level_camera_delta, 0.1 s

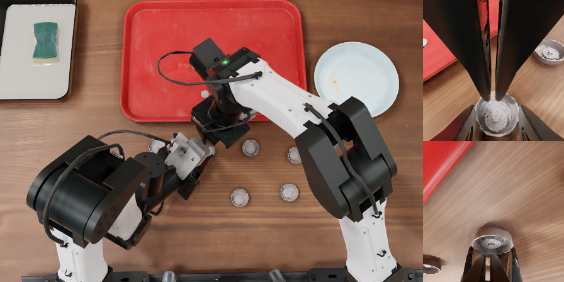R -7 875 271, -27 93 -25, 70 1 -72, 5. L -22 893 253, 63 45 63, 70 1 -71, 34. Camera 913, 0 95 30, 100 0 0

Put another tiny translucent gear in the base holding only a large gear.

R499506498498500500495 L500500500500500500497
